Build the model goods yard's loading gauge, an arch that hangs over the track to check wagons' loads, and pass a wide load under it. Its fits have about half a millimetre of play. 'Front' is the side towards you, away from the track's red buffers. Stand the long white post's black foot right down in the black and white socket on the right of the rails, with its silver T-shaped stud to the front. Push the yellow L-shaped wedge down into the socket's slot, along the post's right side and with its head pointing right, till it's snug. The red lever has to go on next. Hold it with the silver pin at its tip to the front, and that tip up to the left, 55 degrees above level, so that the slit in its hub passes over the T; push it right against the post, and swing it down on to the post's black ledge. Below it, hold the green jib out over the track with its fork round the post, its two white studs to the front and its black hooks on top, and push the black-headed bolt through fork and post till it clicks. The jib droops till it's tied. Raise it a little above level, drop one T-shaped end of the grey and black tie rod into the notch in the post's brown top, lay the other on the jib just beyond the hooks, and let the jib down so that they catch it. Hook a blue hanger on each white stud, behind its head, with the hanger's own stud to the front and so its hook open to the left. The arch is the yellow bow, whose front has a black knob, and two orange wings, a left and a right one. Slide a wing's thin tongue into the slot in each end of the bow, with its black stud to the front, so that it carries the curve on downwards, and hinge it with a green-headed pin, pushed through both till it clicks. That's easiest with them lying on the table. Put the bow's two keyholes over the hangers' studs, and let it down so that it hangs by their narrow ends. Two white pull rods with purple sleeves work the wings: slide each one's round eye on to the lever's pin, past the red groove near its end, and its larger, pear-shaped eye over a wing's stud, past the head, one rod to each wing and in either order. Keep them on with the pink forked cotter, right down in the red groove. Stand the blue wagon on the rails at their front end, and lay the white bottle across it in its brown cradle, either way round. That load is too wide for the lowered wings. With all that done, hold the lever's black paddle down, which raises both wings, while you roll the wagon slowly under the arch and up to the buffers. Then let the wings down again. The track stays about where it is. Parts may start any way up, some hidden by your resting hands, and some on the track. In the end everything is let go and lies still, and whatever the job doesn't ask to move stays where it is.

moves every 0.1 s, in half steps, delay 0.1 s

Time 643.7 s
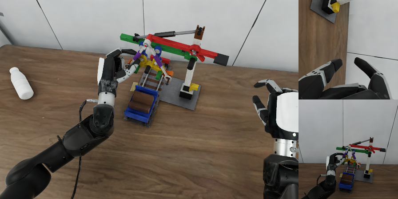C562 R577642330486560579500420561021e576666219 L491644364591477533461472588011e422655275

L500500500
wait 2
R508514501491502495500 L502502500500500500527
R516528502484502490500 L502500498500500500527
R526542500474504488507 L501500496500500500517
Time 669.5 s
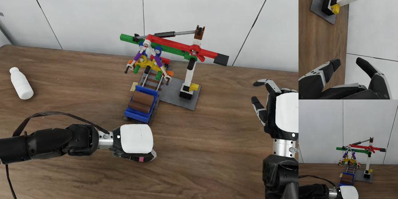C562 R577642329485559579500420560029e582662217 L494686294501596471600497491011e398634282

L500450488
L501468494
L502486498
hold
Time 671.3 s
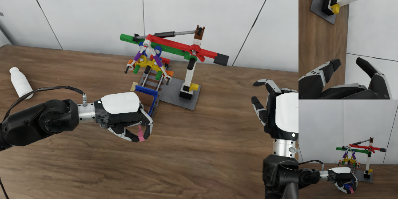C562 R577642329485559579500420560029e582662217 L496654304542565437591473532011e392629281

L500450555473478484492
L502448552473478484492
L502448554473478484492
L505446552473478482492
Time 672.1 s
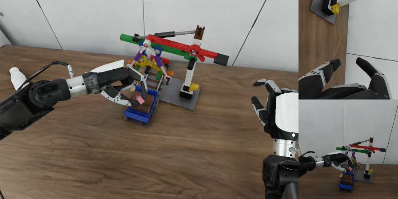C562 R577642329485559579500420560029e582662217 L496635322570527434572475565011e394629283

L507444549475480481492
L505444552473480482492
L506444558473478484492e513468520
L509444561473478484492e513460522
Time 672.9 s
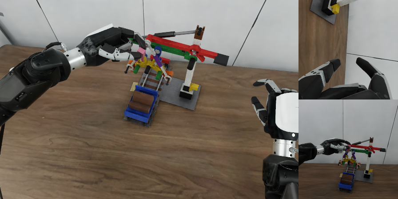C562 R577642329485559579500420560029e582662217 L497614345588484456544493590011e400622289

L510466555484484490492
L507484537493490495492
L507494523493494495492
L507498519493496495492e505474507
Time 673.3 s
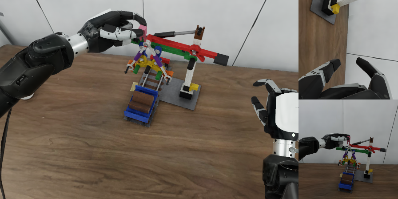C562 R577642329485559579500420560029e582662217 L498607355590473466535500594011e404616292

L504506514495496497492e499472506
L499514510
L494516511
L493512509
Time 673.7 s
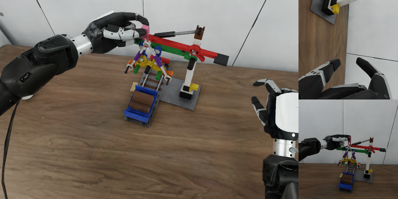C562 R577642329485559579500420560029e582662217 L499609356590470469534502594011e405613293

L497508507e496484501
L499504504e496482503
L499504504
L497496505
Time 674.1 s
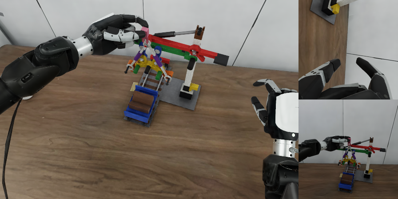C562 R577642329485559579500420560029e582662217 L499611356590471469534503594011e404612293

L499496504
hold
hold
hold
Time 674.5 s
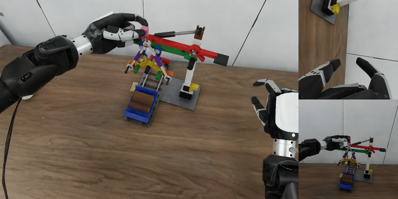C562 R577642329485559579500420560029e582662217 L499610357590471469533502594011e404612293

hold
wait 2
L500506498498498500492
L499510494
L499514492498498498492
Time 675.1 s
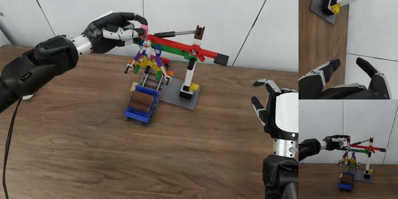C562 R577642329485559579500420560029e582662217 L499610357591470470532502595011e404612293

L501518492e490490497
L499516494498498500492e490480499
L499514496
hold
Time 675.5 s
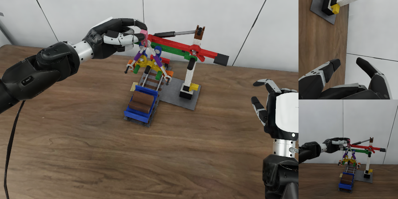C562 R577642329485559579500420560029e582662217 L499614357591470472530504595011e403611293

L503496495
hold
hold
hold
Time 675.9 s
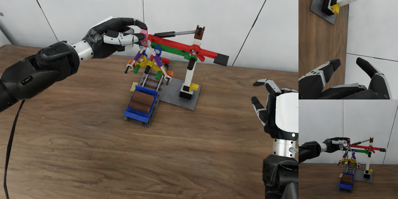C562 R577642329485559579500420560029e582662217 L499613356591470472530503595011e403610293

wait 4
L500498498
L499498496
Le498484500
Le498486502
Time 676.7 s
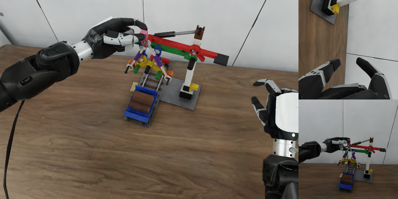C562 R577642329485559579500420560029e582662217 L499612356591469472530504595011e402610293

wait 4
L500502500
L500504502
L500508502
L502508500
L504510499
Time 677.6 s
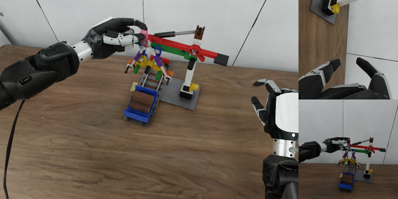C562 R577642329485559579500420560029e582662217 L499613356591470472530503595011e402608293

L504510499
L504512499502502500492e504492501
L504514499e505492503
L502518500
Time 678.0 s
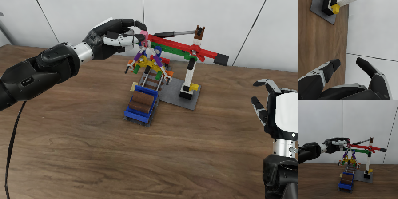C562 R577642329485559579500420560029e582662217 L499615356591470472530502595011e402608293

L500510500
L502510500
L502512500
L502514500
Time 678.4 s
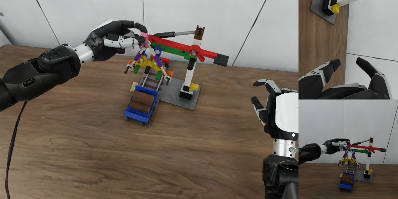C562 R577642329485559579500420560029e582662217 L499615356591470472530502595011e402608293

L502514500
L502516500
L502516500
L502518500
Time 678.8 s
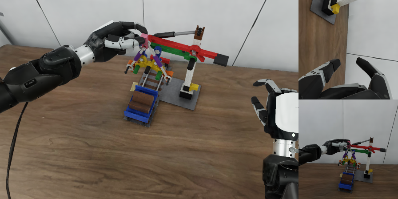C562 R577642329485559579500420560029e582662217 L499616356591470472530502595011e403609293

L502516500
L502516500
L500514500
L502512500
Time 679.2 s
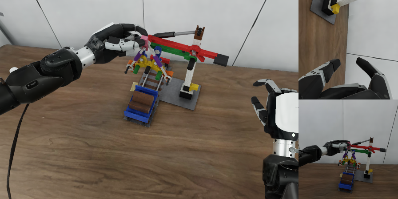C562 R577642329485559579500420560029e582662217 L499618356591470472530502595011e403610293

L502510500
L502508500
L502506500
L502506500
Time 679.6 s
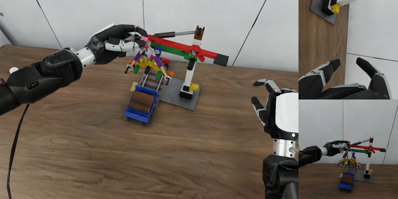C562 R577642329485559579500420560029e582662217 L499619356591470472530502595011e403610293

L502506500
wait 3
L500506500
L500508500
L500510500
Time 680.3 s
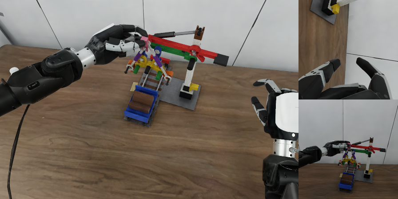C562 R577642329485559579500420560029e582662217 L499619356591469472530501595011e403611293

L500510500
L500510500
L500510500
L500510498
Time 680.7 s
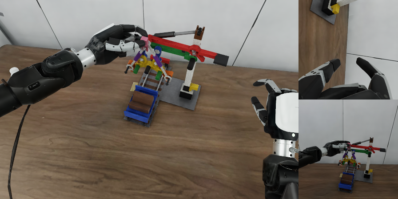C562 R577642329485559579500420560029e582662217 L499619356591469471530501595011e403611293

L502510498
L502508498
L500500500500500500492
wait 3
L500498498500500500527
L500494498500500500527
L500492498500500500517
L500482500502500498505
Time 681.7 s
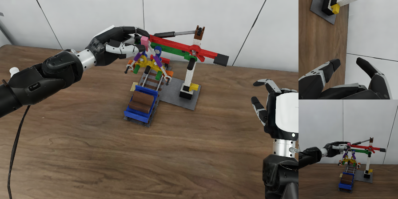C562 R577642329485559579500420560029e582662217 L499621356591470471531502595027e403611293

L492478501
L486480504
L477482507
L466486513
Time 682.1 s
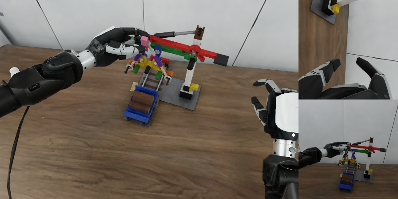C562 R577642329485559579500420560029e582662217 L499621355591470471531502595028e403611292

L460490516
L456492520
L454490503509500505500
L452486487516502510500
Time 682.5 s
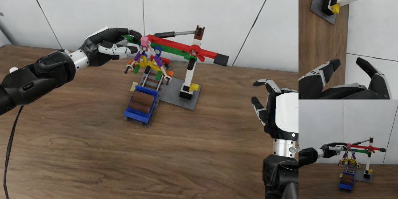C562 R577642329485559579500420560029e582662217 L493623356591471470532503595028e399611291

L441482470522506515500
L438484461527508520500
L454482476518504512500
L454480474518504512500
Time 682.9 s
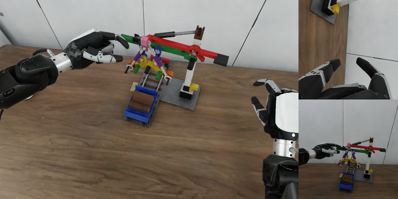C562 R577642329485559579500420560030e582662217 L481625351593489464535495593028e389607286

L448482461525508519500
L457478470518504512500
L452476475520504511535e455480468
L446482463527508518535
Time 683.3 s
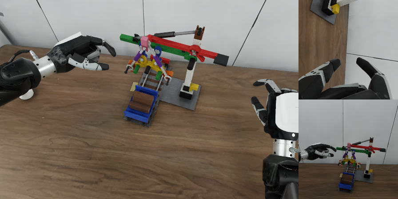C562 R577642329485559579500420560030e582662217 L474627344591506459542488590045e381603282

L458478474518504512518
L453484481518504514506
L446492477525508521500
L439496483527508522500
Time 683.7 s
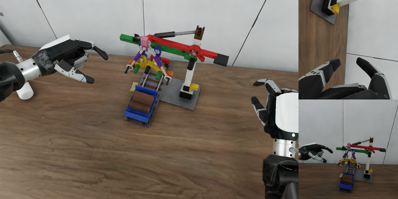C562 R577642329485559579500420560030e582662217 L466628339588521457547483587060e376600277

L435496495529508522500
L437498499530508524500
L438500505528506524500
L438500507527506522500e478496475
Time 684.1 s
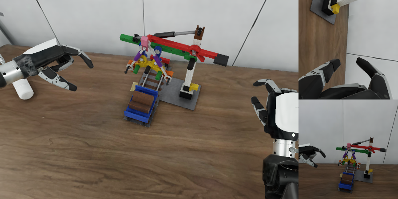C562 R577642329485559579500420560030e582662217 L455632337578545457557478579060e371597272

L441502509529508522500e480502477
L441502509529508522500
L440506507527508522500
L440504505527508522500
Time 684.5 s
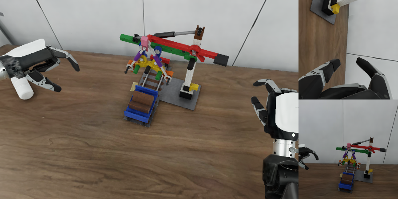C562 R577642329485559579500420560030e582662217 L442637339563569464567475569060e367596268

L440506505528508524500
L440506507528506524500e482506474
L440504507527508522500e482510474
L442504504527508520500
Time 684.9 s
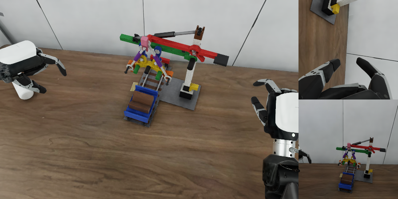C562 R577642329485559579500420560030e582662217 L430642339544586475577478560060e364596264

L440508505527508522500
L442508504527508522500
L442506504527508522500
L442508502527508522500
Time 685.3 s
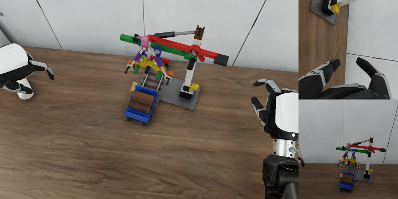C562 R577642329485559579500420560030e582662217 L420646340528595488583482552060e362597261

L442508502527508522500
L442512502526508525500
L444508506526508525500
L444512516525508523500
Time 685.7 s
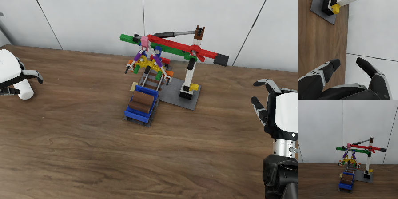C562 R577642329485559579500420560030e582662217 L409651341510599505590489543060e360596258

L443518524527506522500
L445524536525504523500
L451528541524506523500e513510522
L472516532516504514500e513502522
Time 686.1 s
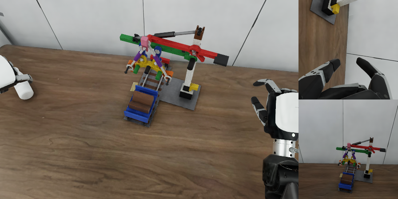C562 R577642329485559579500420560030e582662217 L397656346492597524593499537060e360598257

L473516536516504514500
L469512551523508517500
L474510542518504514500
L472520540516504514500
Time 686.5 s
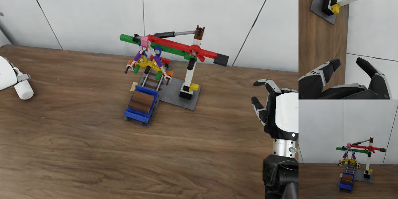C562 R577642329485559579500420560030e582662217 L391661353481592536594506533060e363601262

L466522545521506517500
L471520539516502514500
L478520529514502510500e524520527
L482518527513504508500e524522527
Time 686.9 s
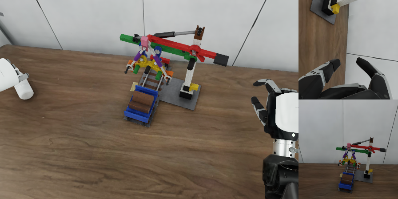C562 R577642329485559579500420560030e582662217 L385668360473584548594514531060e368607267

L483518525509502509500
L487512524509500507500
L494504517507500503500
L497504510
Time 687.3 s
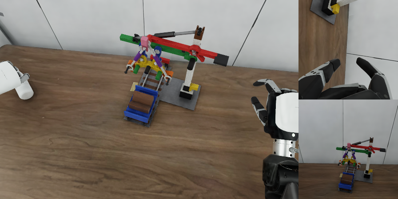C562 R577642329485559579500420560030e582662217 L382672364468580552594517530060e371611271

L497502508504500499500
L497504508
L497504508504500499500
L497504508
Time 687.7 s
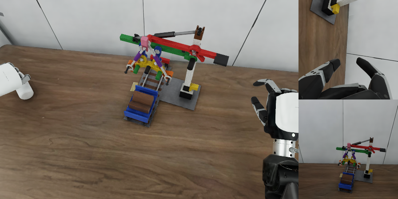C562 R577642329485559579500420560030e582662217 L381674364468579553594518530060e373614272

L499504508502500502500
L499498508
L501492508
L501488506
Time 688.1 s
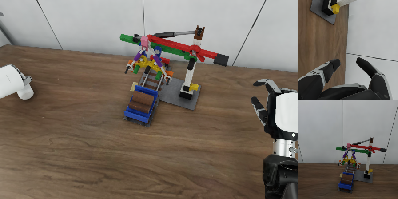C562 R577642329485559579500420560030e582662217 L381677365467578553593519530060e374616273

L501488506
L501488506
L503488504
L501490504
L500494502
L498496502
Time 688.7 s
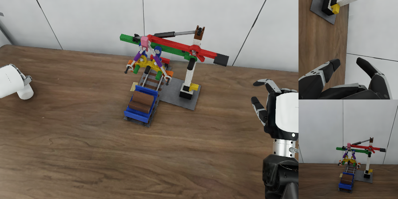C562 R577642329485559579500420560030e582662217 L381677365467578553594519530060e375616273

L500496502
hold
L500508502
L498518500502500498500
L498532500
L502544498
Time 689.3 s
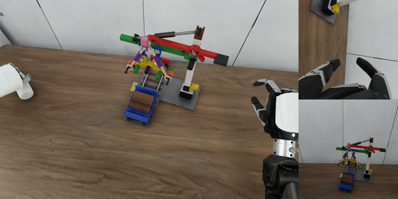C562 R577642329485559579500420560030e582662217 L380677366468577555594518530060e377619274

L501544496
L501538496
L502528498
L502524498
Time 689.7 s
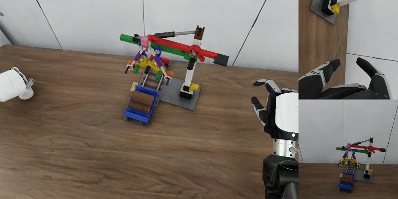C562 R577642329485559579500420560030e582662217 L380683366468577555594518530060e381625276

L502516498498498498470
L502510498498498498470
L500504500500500498460
L502504498500500498460
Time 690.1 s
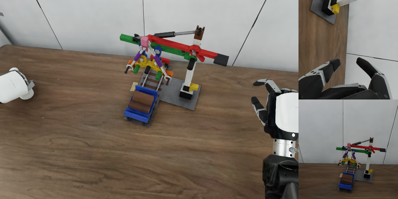C562 R577642329485559579500420560030e582662217 L380685365468578554594518530048e383628276

L502506500498498500460e495500497
L504506497498500500460
hold
L498502498
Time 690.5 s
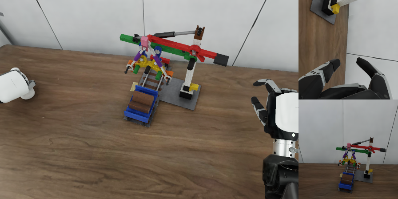C562 R577642329485559579500420560030e582662217 L381685366469578554594517530048e383628276

L496490501
L496480501
L497462494
L497448492
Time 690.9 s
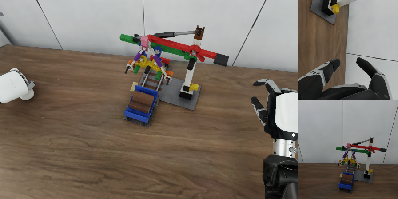C562 R577642329485559579500420560030e582662217 L381684365469579553594517530048e380625275

L497440490
L497442490
L501462494
L502480500
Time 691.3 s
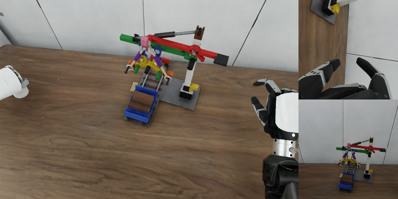C562 R577642329485559579500420560030e582662217 L380676362469579552594517530048e372616271

L503492504
L503494504
L503494504
L503494504
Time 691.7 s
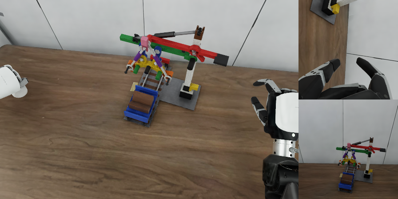C562 R577642329485559579500420560030e582662217 L380675362469579553594517530048e371615270

L501494504
L500496502
hold
hold
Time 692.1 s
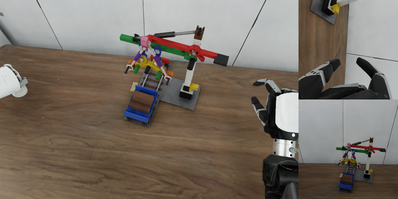C562 R577642329485559579500420560030e582662217 L380675362469579553594517530048e371614270

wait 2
L526494496502496500490
L551492491504492499490
L579488485503494495490
L586486481503494493490
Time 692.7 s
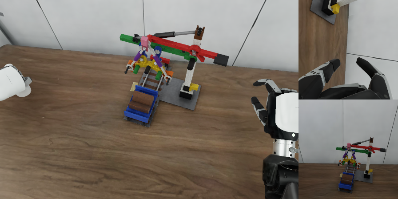C562 R577642329485559579500420560030e582662217 L387674361464577553592519535048e368612267

L578486483503494493490
L578486483503494495490
L579486485503492495490
L583486484503492495490e499520496
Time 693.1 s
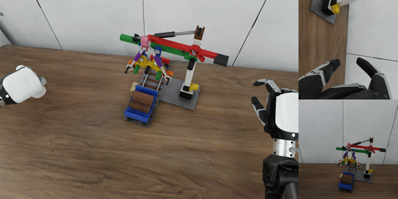C562 R577642329485559579500420560030e582662217 L398671359462576553590516541048e367610266

L585488484503494495490e504530497
L588492481503492493490
L586498479501494494490
L590498479499494494490
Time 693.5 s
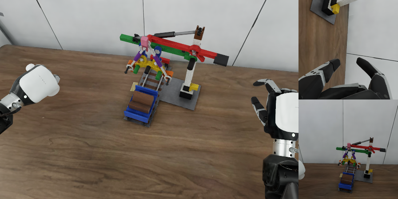C562 R577642329485559579500420560030e582662217 L411667357459574553586514549048e368613266

L588494481501494496490e526552512
L588492481504496497490e530562510
L588496479501494494490
L585504476497492494490
